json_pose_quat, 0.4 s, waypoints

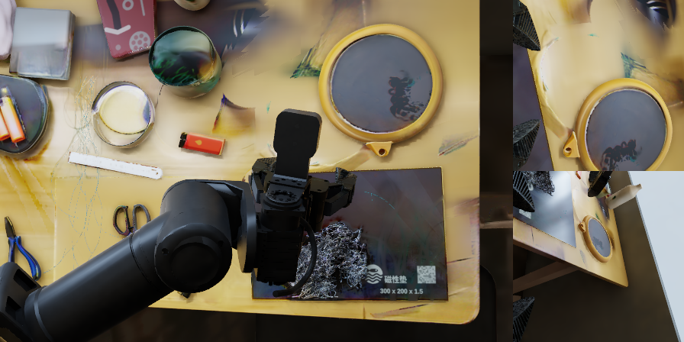R 145 -239 99, 83 42 -37, 31 -89 -32, 95. L 344 87 60, 37 -3 -93, -17 -99 -3, 80. Camera 300 -2 863, 4 21 -98, 1 -98 -21
{"right": {"position": [0.145, -0.239, 0.099], "rotation": [0.226, -0.827, -0.049, -0.512], "gripper": 0.095}, "left": {"position": [0.344, 0.087, 0.060], "rotation": [0.000, -0.978, 0.086, -0.188], "gripper": 0.080}}

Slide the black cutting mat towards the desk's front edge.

{"right": {"position": [0.125, -0.216, 0.088], "rotation": [0.236, -0.823, -0.013, -0.516]}, "left": {"position": [0.348, 0.050, 0.058], "rotation": [0.004, -0.982, -0.025, -0.189], "gripper": 0.081}}
